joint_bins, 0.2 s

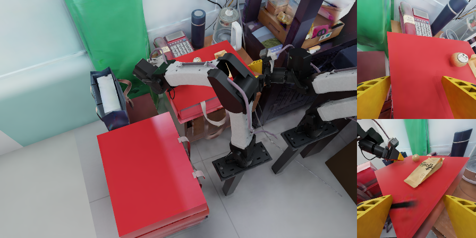R joints 8 63 11 32 -40 1, 269 -2 143, 62 74 -25, 70 -67 -24, 94. L joints 35 103 72 -39 45 29, 383 273 129, 59 -45 -67, -19 -89 42, 94. Camera -241 468 916, 48 -16 -86, -38 -92 -4

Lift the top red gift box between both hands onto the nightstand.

128 128 128 129 129 130 255 129 126 127 131 124 127 255
